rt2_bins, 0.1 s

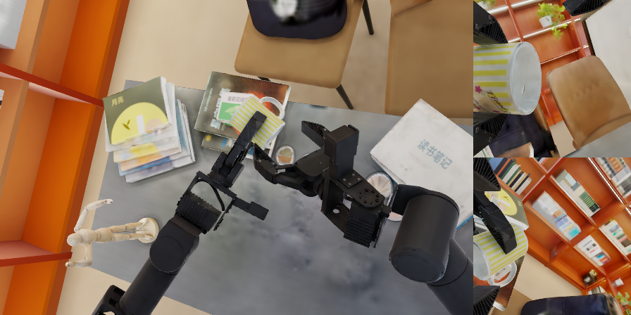R 441 47 282, 61 73 -29, 48 -64 -60, 108. L 485 108 204, 86 -46 -20, -1 38 -93, 77. Camera 292 -204 1022, 12 41 -91, 5 -91 -40

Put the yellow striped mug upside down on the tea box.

0 128 128 128 128 128 128 1 133 133 130 141 121 130 169
